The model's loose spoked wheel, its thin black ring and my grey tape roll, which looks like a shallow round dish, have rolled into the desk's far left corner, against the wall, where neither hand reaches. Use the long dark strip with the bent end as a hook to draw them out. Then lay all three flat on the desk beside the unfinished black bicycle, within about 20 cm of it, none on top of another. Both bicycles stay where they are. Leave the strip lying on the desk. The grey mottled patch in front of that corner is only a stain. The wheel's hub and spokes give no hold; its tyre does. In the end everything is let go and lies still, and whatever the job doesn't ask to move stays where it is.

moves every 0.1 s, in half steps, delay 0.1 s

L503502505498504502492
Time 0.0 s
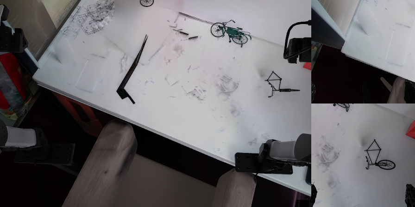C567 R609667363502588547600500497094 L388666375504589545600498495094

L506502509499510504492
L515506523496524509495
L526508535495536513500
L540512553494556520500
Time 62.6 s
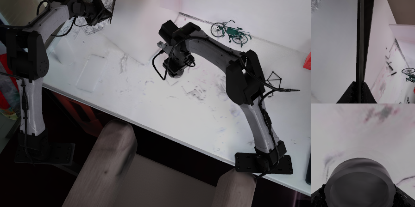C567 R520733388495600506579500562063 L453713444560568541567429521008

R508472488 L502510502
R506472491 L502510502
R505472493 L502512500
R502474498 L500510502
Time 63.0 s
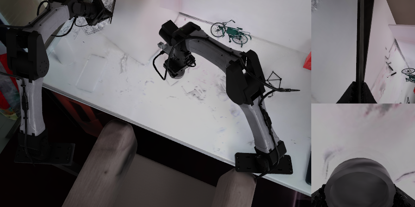C567 R521733387497600504579500562063 L453713444560568542567428520008

R500478500 L498510500
R498488502 L498510500
L500510500
R500506500 L498510500
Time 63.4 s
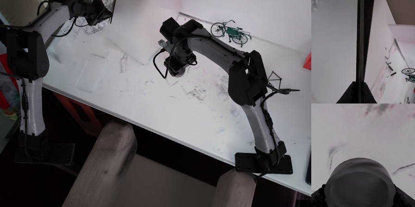C567 R521729387496600505579500562063 L454713445560568542567428520008

R500506500 L498508500
R500506500 L498508500
R500506500 L500508500
R500506500 L500508500
R500506500 L500508500
R500506500 L500508500
R500506500 L500508500
R500506500 L498506500
R500506500 L500504500
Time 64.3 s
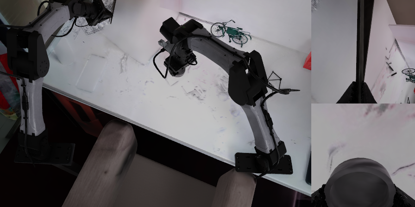C567 R521729387496600505579500562063 L454713445560568542567428520008

R500506500 L500504500
R500506500 L498504498
R500506500
R500506500
R500504500
R500504500
R500504500
R500504500
R508504500502504502490 L499506486
R515504501505510503490 L500510473
R548502486505520505490 L493514448498504500494
R575482480510528508490 L487508421496504499494
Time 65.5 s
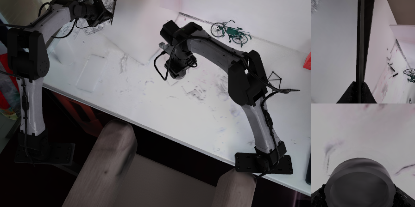C567 R523733385498600503580500561063 L454716445561567543567428517007

R607462465514538509490 L470498388494512499494
R631456470517546511490 L457492366491518498494
R647466463514550509490 L465490356491524496494
R654480455511550506490 L475490352491526496494
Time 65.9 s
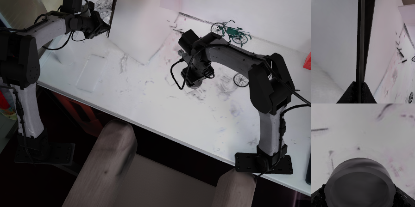C567 R541732374498600503588500547063 L450718430562568539570430512007

R654488447509546504490 L500488357491528494494
R652488443509544502490 L523486356491528494494
R651488441509544502490 L538484359492530493494
R651490439508542500490 L547484357492530493494
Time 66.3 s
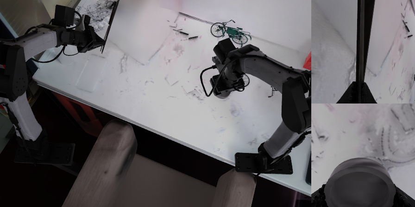C567 R567730362499600503597500523063 L447719412565569532571430506007

R653492441508540500490 L552482358492532493494
R652494443508538500490 L551482363494532493494
R628512459510532500490 L548480367494530493494
R604528470512524498490 L546480370494530493494
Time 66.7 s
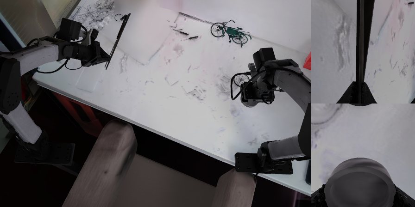C567 R589729353500600506600500499063 L454719395568570523572430498007

R558548484508510498490 L545480374494530493494
R529556500508502498490 L543478376496528493494
R509546504506496499490 L544478378496528493494
R506540499502498500490 L544478380496528493494
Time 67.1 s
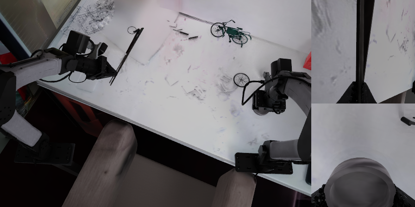C567 R601736347501600506599500486063 L461720376571570511571431487007

R504524499 L543476387496526493494
R504514501 L542478391496524493494
R505508503 L541476395497524495494
R504508499 L542478401499522494494
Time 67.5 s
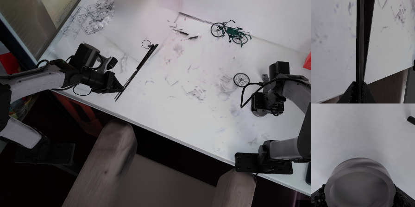C567 R601739347501600507599500486063 L469720358572570499568430477007

R503508497500498500516 L543478405499520494494
R503508497498498500516 L542480407499520494494
R503494483492498502513 L543480411499518494494
R500478471488498502500 L543480413501518494494
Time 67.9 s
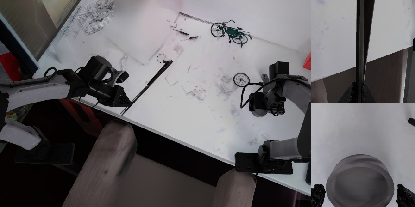C567 R601740347501600507599500486077 L476720343571570488564430468008

R499440476490498502500 L546480417501518494494
R498404482492500502500 L548480418499518494494
R501396506504500501500 L548480426499516494494
R505412513508500500500 L550480436501516494494
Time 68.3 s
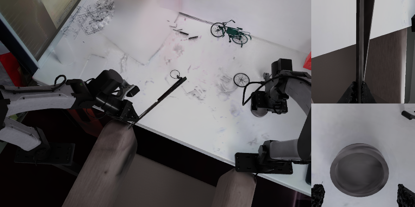C567 R601735345501600503599500487078 L482720330568570480560430461008

R501450496 L544478456500510492494
R499472488 L538476469498506492494
R499480488 L526460488498502492494
R500480492 L518444498499500494494
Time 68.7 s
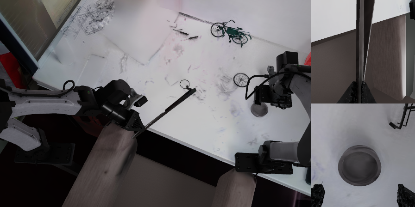C567 R601727348501600507599500487078 L488721321567570474557430456008

R501480496 L511412504499500494494
R502480498 L505384505501500494494
R502482500 L484380520505500497494
R500488500 L462384533510498500494
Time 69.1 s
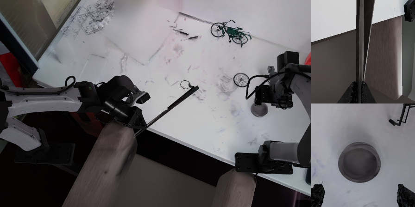C567 R602725347501600507599500487078 L490713322566571474558430457008

R500494498 L434422553518498508494
L416460567524498517494
L407488571527498523494
L407496571532500524494
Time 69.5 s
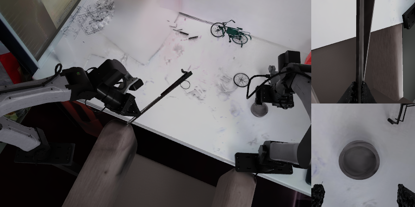C567 R602724347501600507599500487078 L484705329564574480562435456007

R490500508502500500495 L409494574535500521494
R478500513500498500495 L414488577537502519494
R447500528500488498500 L415488581539502518494
R418502540498480498500 L415492583539502518494
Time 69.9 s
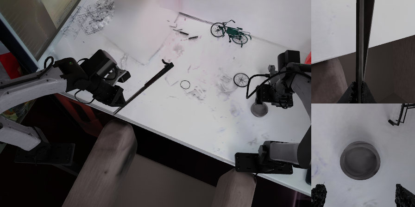C567 R601724347501600507599500488074 L471711341552585490573450453007

R384508551493470497500 L415496583537502521494
R367512557489466498500 L414502586538502523494
R358512561489460496500 L412512584536502525494
R355514559489458496500 L410522585534502526494
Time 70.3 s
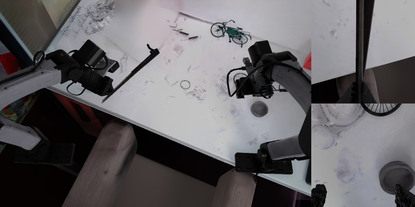C567 R581723357499600506599500512074 L458714357541591507579468448007

R358514553489458494500 L408534585532502528494
R359516548486456493500 L410542588532502528494
R360518546484456491500 L414544596534502527494
R362520544484454491500 L417540601536500527494
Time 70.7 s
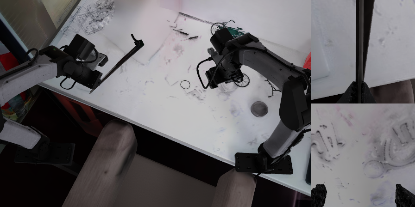C567 R556722369498600504593500536074 L444721369528594518584485447007

R377524536486458491500 L423536600536500525494
R393526527486462491500 L429530597536500523494
R424526516488472492500 L447518579530502516494
R447528509490480492500 L462506563525502513494
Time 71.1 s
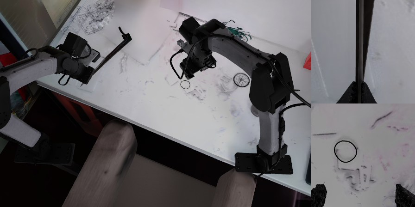C567 R537721379498600503585500553074 L433728380516595528586500448007

R476530493490488492500 L480494543520504508494
R489532486490492492500 L489490527515504503494
R496534480490494492500 L494488518513502501494
R494534483490496492500 L493490514510500500494
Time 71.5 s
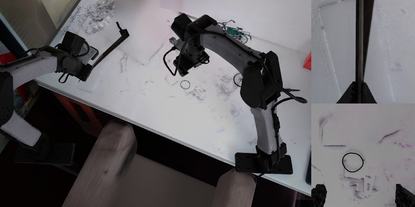C567 R531721382498600502581500558074 L429731386513593534584508447007

R493534485492496493500 L492490510508498500494
R493534485492496493500 L492490510508498500494
R493530487492496493500 L493488508506498501494
R496520493495498495500 L495488507
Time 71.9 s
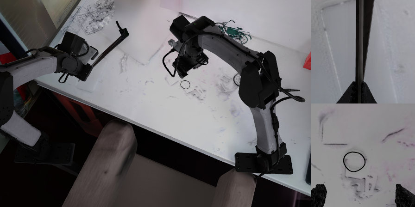C567 R530723381500600500580500560074 L429731387512593536584509447007

R501510496 L499488506
L501488504
R500496500 L501488504
R500496500 L500490502
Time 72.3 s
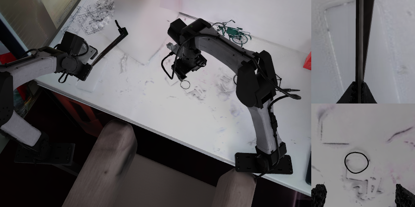C567 R530725380501600498580500560074 L428731388512592537584510447007

R500496500 L500492502
R500496500 L502496500
R500496500
hold
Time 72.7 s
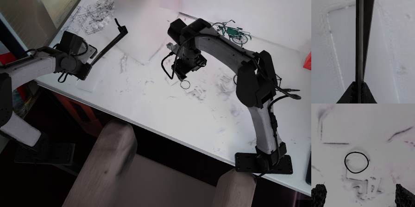C567 R530725380501600498580500560074 L428730388512592538585511448007

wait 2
R500496502
L500508502502500502494
L501516506
L501534506503500505494
L503552503504500507494
L502562500500500508494
L503568495497500507494
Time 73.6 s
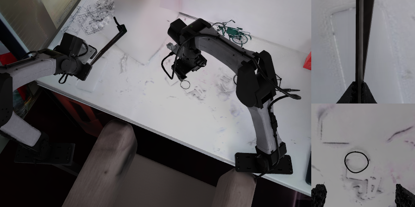C567 R530725380502600498580500560074 L427732389510591541585513449007

L505558495495502505494
L505550495
L505536497
L505530495
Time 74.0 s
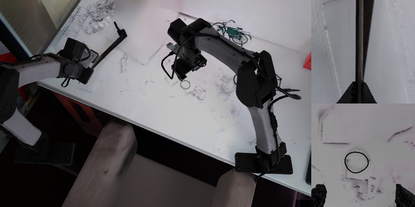C567 R530725380501600498580500560074 L427738389509591541585515449007

R494508501505500503500 L505526495495502503494
R488516501507498505500 L505526493495502503494
R487538495507496505500 L502528491493502504528
R483552489508494507500 L502524491495502503528
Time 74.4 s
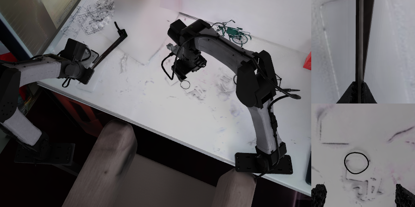C567 R530727379502600497580500560074 L427739389509591541585515449010

R484554493508496507500 L499504486493500504521
R486548501508498507500 L493490475491500506500
R486536509510498508500 L489454466489500506500
R488536509508498507500 L483420459489498506500
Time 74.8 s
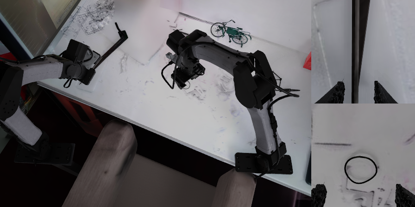C567 R530736376503600496579500562074 L428740388508591540584515448034

R491534504505498505500 L486380462493498504500
R491532504 L489360470498498500500
R494534499 L490388471
R497536497500500502500 L487422470492496502500
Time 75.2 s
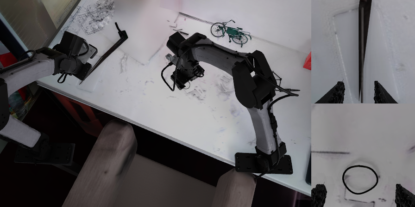C567 R530739377501600498579500562074 L428723387509590542583516447034

R497532497 L487462468489496504500
R495524497 L487480470490496502500
R497524497 L489480478492496502500
R497524497 L490476484496496501500
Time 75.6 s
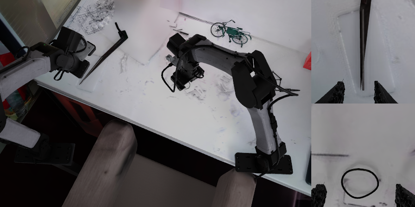C567 R530740377501600499579500562074 L428719385508591540583516447034

R497524497 L493476485
R497522497 L493476487
R499520496 L494478491
R497516497 L496486493
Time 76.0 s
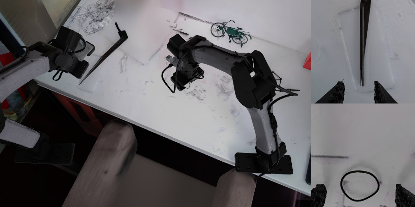C567 R530741377501600499579500562074 L427717384508591540583516447034

R498512498 L496496493
R500510498 L497502495
R499508496
R499508496
